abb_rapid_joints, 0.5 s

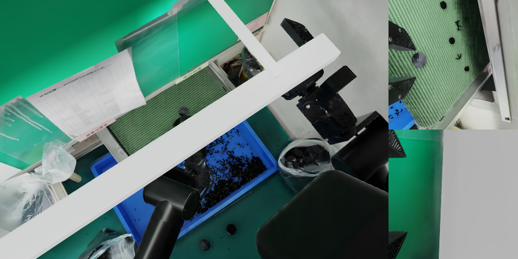R joints 24 -6 -3 -161 -5 32 0, 438 -223 610, 99 6 14, 5 -100 5, 103. L joints -23 23 -55 -105 50 37 38, 467 -54 222, 70 -35 -62, -45 -89 0, 42. Camera 172 120 1214, 25 -17 -95, -56 -83 0
T_ROB_R: MoveAbsJ [23.8,-5.7,-3.1,-160.5,-4.6,32.2,0.5], vmax, fine, tool0;
T_ROB_R: g_MoveTo 103.0;
T_ROB_L: MoveAbsJ [-23.0,23.3,-55.3,-104.6,49.7,36.6,38.1], vmax, fine, tool0;
T_ROB_L: g_MoveTo 41.7;

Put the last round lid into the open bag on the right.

T_ROB_L: MoveAbsJ [-26.9,17.2,-55.6,-92.2,46.6,32.8,33.9], vmax, fine, tool0;
T_ROB_L: g_MoveTo 42.3;
